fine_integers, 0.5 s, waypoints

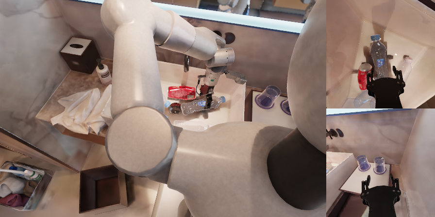R 356 -337 195, 93 22 -29, 23 -97 0, 71. L 406 92 126, 0 0 -100, -92 -39 0, 70. Camera -95 159 804, 51 13 -85, 24 -97 -1
35558,-33726,19453,-24017,-2741,-17876,7060,40575,9176,12600,-26199,17283,27,6972

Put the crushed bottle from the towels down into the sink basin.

35558,-33726,19454,-24017,-2741,-17876,7060,42149,11333,18624,-26423,16464,-245,7060
